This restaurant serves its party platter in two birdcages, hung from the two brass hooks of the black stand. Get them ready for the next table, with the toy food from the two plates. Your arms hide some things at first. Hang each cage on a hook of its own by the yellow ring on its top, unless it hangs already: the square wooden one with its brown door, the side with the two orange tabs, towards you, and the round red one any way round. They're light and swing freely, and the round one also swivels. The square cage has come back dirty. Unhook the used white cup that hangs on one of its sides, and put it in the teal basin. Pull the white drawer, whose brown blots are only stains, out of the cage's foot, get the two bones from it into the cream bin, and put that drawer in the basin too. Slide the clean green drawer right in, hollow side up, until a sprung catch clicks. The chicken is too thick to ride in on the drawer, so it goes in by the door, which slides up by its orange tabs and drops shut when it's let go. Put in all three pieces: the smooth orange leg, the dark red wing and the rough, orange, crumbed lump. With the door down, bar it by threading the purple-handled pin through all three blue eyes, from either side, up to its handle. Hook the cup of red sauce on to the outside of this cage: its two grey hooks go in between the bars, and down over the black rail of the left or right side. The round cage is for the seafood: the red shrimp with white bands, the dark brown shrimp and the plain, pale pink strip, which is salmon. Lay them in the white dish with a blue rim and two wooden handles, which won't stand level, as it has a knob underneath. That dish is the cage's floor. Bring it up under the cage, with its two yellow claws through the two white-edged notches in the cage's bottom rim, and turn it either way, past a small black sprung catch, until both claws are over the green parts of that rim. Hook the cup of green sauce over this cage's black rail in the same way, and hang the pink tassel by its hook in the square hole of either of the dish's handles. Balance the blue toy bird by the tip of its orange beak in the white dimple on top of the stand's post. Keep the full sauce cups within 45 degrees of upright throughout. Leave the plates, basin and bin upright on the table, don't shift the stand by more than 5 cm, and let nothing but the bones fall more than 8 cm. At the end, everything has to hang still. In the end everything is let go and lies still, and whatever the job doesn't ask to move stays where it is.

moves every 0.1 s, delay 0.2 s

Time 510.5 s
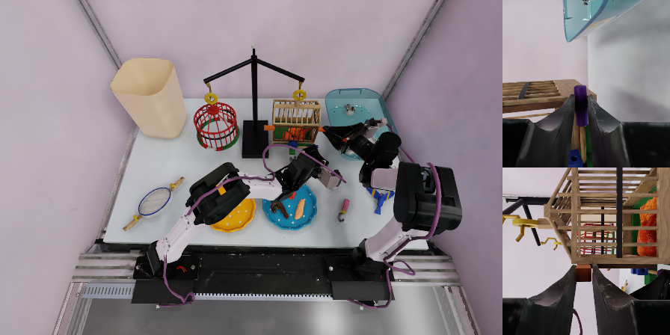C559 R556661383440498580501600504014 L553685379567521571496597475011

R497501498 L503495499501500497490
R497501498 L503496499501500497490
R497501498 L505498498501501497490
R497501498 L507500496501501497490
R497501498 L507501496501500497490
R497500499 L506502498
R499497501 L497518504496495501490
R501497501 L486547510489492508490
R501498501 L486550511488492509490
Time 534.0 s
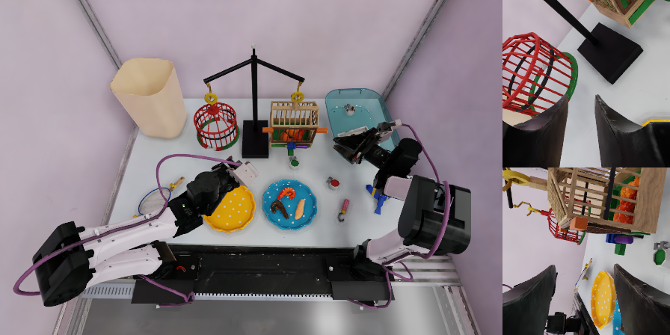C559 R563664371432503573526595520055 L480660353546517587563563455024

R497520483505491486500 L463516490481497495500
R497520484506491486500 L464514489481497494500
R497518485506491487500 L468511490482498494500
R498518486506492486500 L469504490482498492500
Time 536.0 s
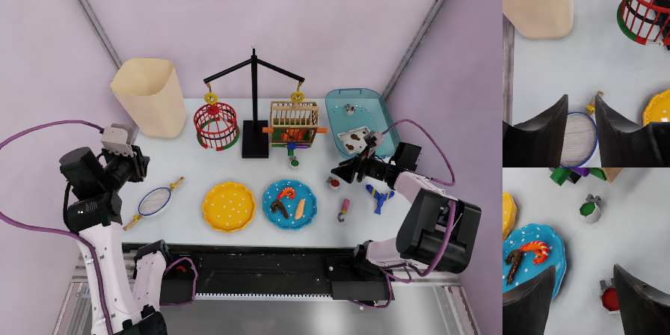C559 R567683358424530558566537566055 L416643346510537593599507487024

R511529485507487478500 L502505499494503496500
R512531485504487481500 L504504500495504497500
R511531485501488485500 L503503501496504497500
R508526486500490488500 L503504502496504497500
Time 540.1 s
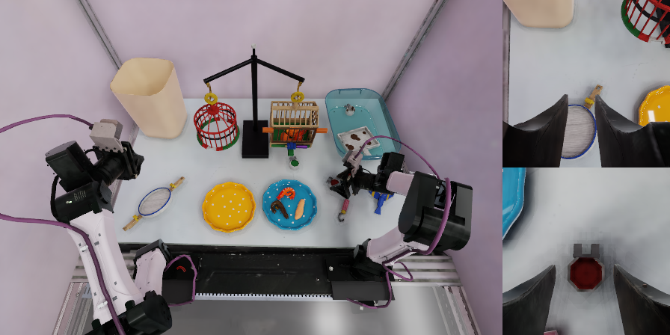C559 R569704355429550549557502582055 L414643346512542590599500487025

R500516500499503496500
R501514501499503495500
R502512500500502495500
R502511499499502495500
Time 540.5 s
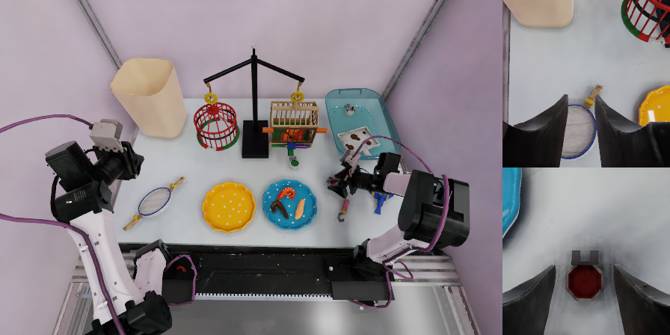C559 R568706356429549550558502581055 L414643346512542590599500487025

R503511497499502495500
R503511496499502495500
R503511496499502496500
R503510496499502496500
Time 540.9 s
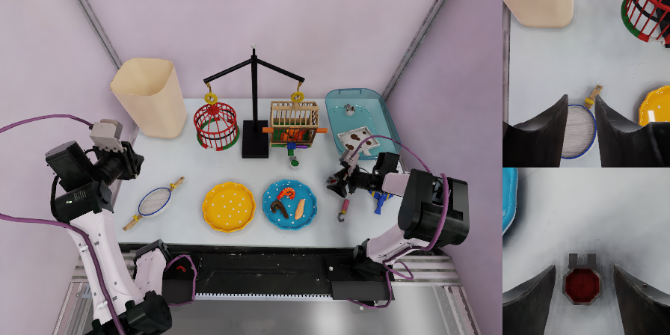C559 R567706357429549550558501581055 L414643346512542590599500487025

R503508497499501496500
R502505499500501497500
R502502500
hold
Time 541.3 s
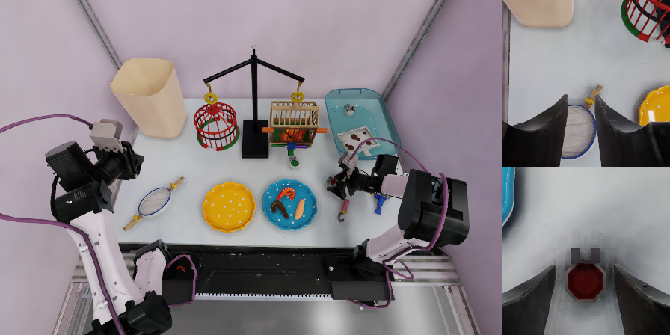C559 R568708356431552550559501580055 L414643346512542590599500487025

hold
hold
hold
R500499500500500500460
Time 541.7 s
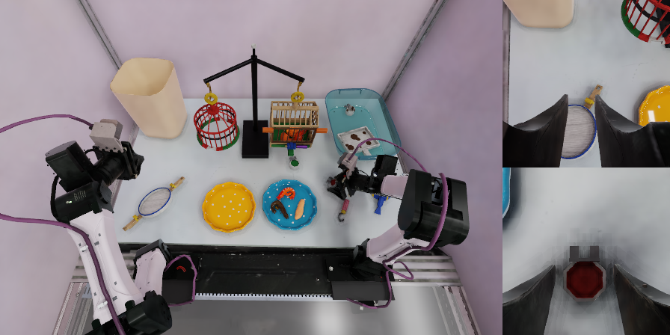C559 R568709356432553551560500580055 L414643346512542590599500487025

R500499500500500500460
R500499500500500500460
R500499500500500500465
R500499500500500500465
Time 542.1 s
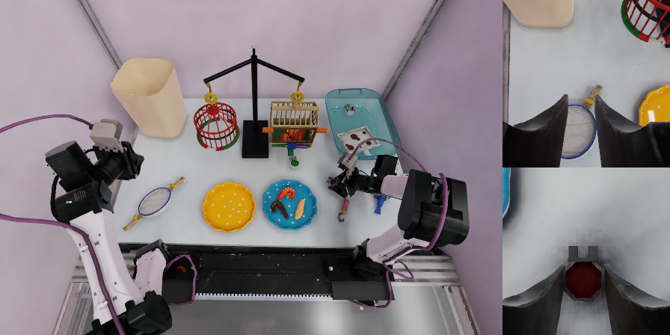C559 R568709356432553551560500580036 L414643346512542590599500487025

R500499500500500500465
R498497496498499501490
R497495492496499502490
R498486489494499502490
R499477489493499503490
R503461497496498502490
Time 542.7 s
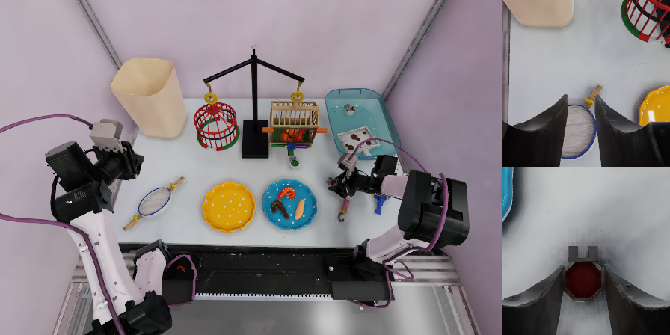C559 R568709355432554550560502580036 L414643346512542590599500487025

R507449505
R511442515502496501490
R513440521502495501490
R510447530501492502490
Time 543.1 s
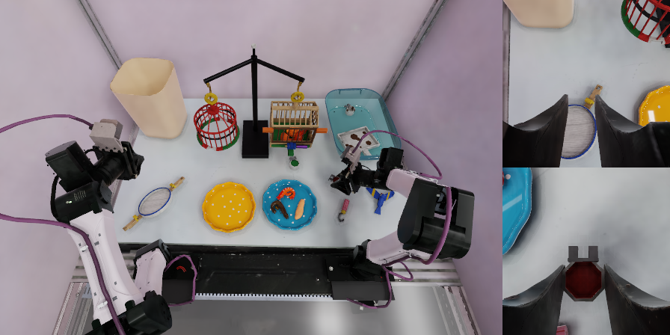C559 R569699355431555547559504581036 L414643346512542590599500487025

R505454536500489503490
R497470537497487504490
R491479535496486505490
R487484526497487505490
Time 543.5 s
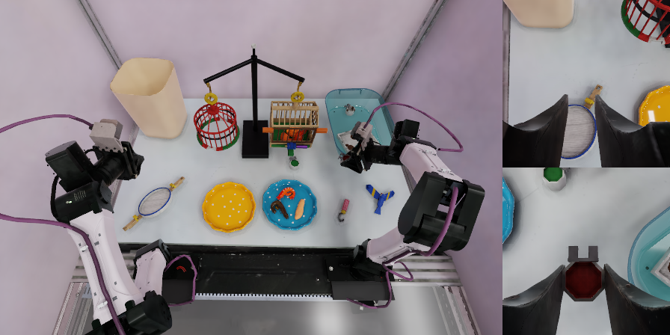C559 R575682368431555546555498584036 L414643346512542590599500487025

R481483526497486506490
R479480527498486506490
R481481522498488506490
R477480522499487506490
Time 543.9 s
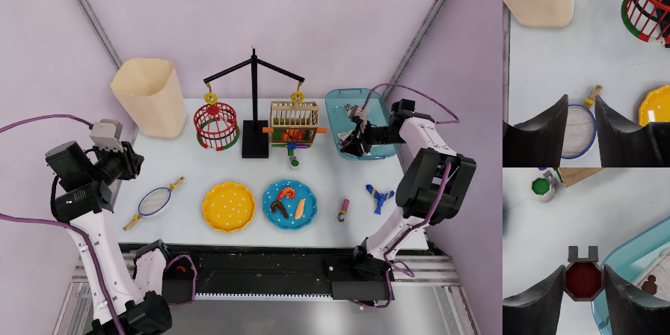C559 R574679378427557538546501589036 L414643346512542590599500487025

R476480517499487505490
R477481516500489505490
R476483513501490505490
R477486507500491506490
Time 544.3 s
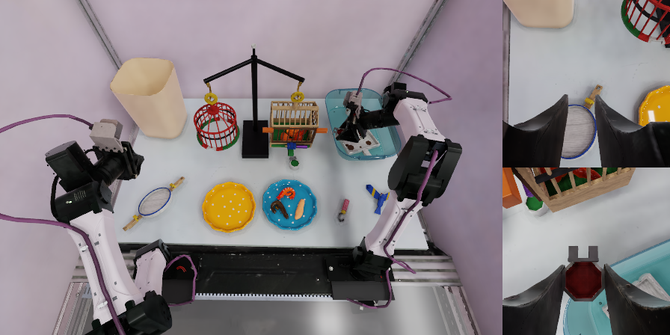C559 R570674390423557529535499594036 L414643346512542590599500487025

R479487509500492506490
R481489509500493505490
R482491505500494505490
R483492503500495505490
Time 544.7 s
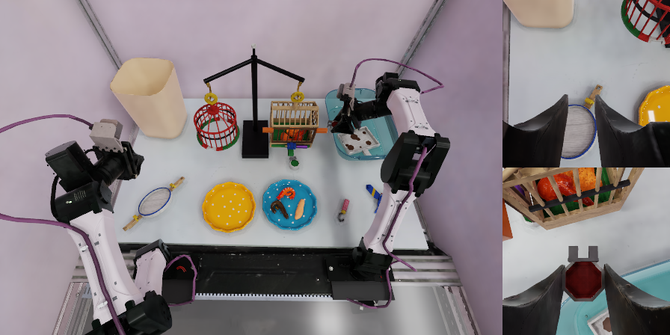C559 R565671394421556524528498596036 L414643346512542590599500487025

R485492502500496505490
R485492504501497505490
R487493504501497505490
R486495502500497505490
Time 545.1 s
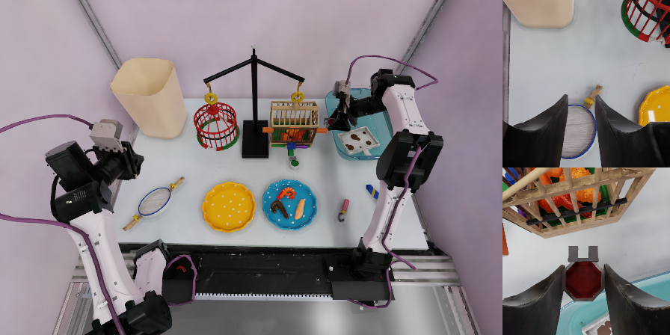C559 R562670396420556521524497597036 L414643346512542590599500487025

R486496501500497505490
R488497500499498505490
R490496500499498505490
R492496500499499505490
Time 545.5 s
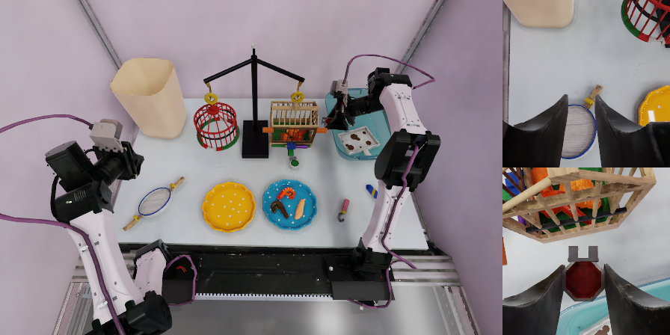C559 R560670396420556520522497597036 L414643346512542590599500487025

R493496500499499505490
R493496500499499505490
R493496500499499505490
R494496500499499505490
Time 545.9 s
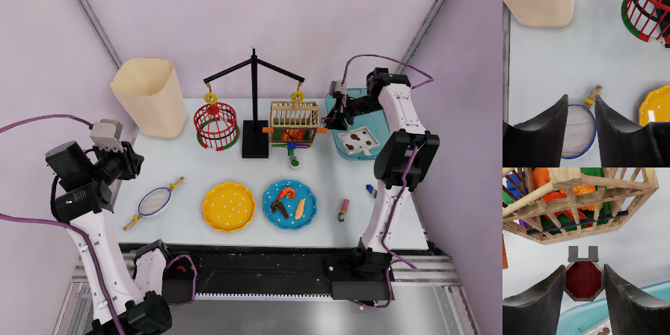C559 R559670396420556520522497598036 L414643346512542590599500487025

R495496500500499504490
R496497499
R498498499
hold
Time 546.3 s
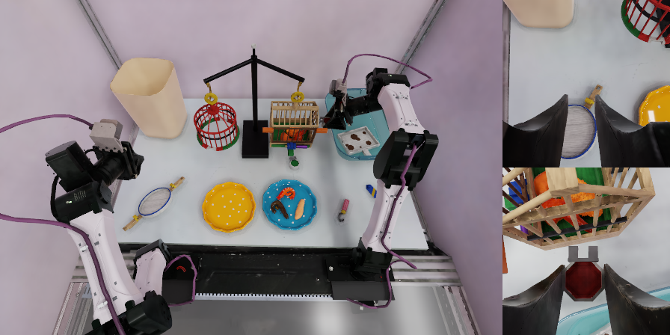C559 R558670397417553519521498598036 L414643346512542590599500487025

hold
hold
hold
R499500499
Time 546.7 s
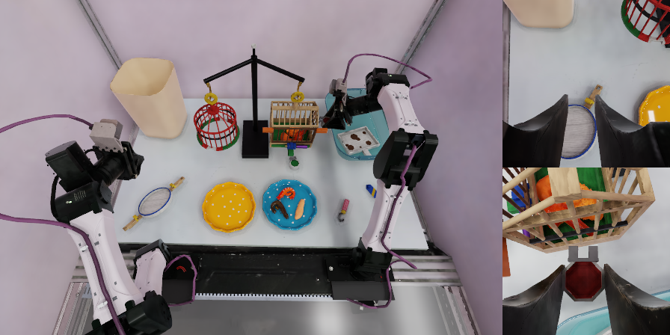C559 R557669397417552519521498598036 L414643346512542590599500487025

R498500500
R494500500501498500490
R491501499501497500490
R491501500502496501490
R492501501502497501490
R495501500501497501490
R496502498
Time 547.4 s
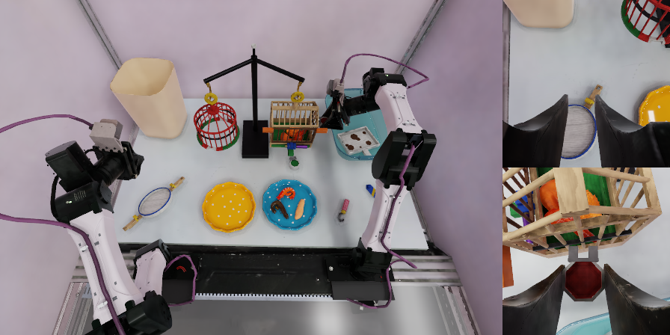C559 R555669396416552517519498598036 L414643346512542590599500487025

R495502498500497500490
R494502499500496500490
R493501499500495500490
R492501501500495500490
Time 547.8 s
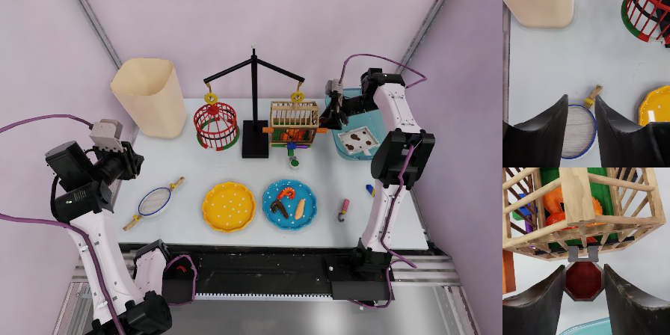C559 R554669396416551516517497599036 L414643346512542590599500487025

R493502501500495500490
R493501502500496500490
R494501502501496500490
R496501501
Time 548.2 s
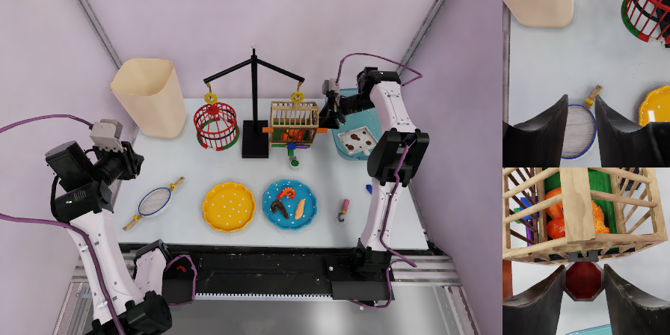C559 R551669397415551512512497599036 L414643346512542590599500487025

R497501500
hold
R499502501
R500503501
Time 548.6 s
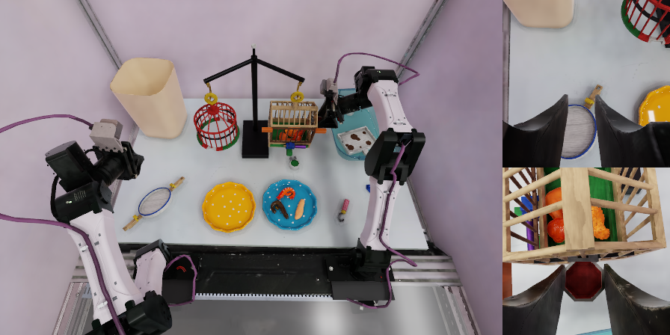C559 R550669397415551510510496599036 L414643346512542590599500487025

R500506501
R499508501
R499510501
R499513501499498500490
R500512501
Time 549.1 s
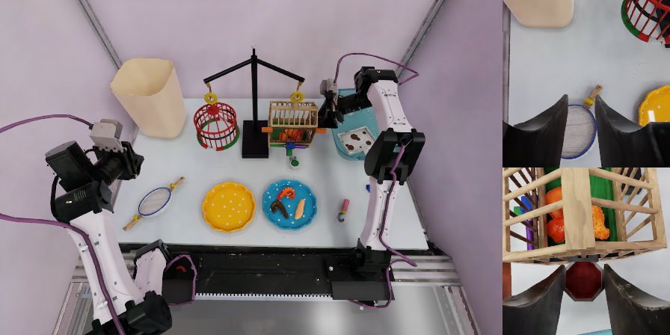C559 R550669397415551510510496599036 L414643346512542590599500487025

R500510501
R500507500
R500503500
R500503500
